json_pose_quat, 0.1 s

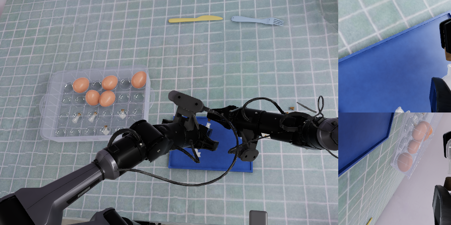R 276 74 116, 33 88 -34, -21 42 88, 7. L 239 97 107, 38 -40 -84, -47 -86 20, 18. Camera -30 7 863, 38 21 -90, 6 -98 -21
{"right": {"position": [0.276, 0.074, 0.116], "rotation": [0.198, 0.002, 0.818, 0.540], "gripper": 0.007}, "left": {"position": [0.239, 0.097, 0.107], "rotation": [0.159, 0.934, -0.213, 0.237], "gripper": 0.018}}

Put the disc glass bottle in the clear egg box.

{"right": {"position": [0.279, 0.073, 0.118], "rotation": [0.204, 0.009, 0.817, 0.539], "gripper": 0.002}, "left": {"position": [0.236, 0.099, 0.102], "rotation": [0.155, 0.937, -0.212, 0.229], "gripper": 0.012}}
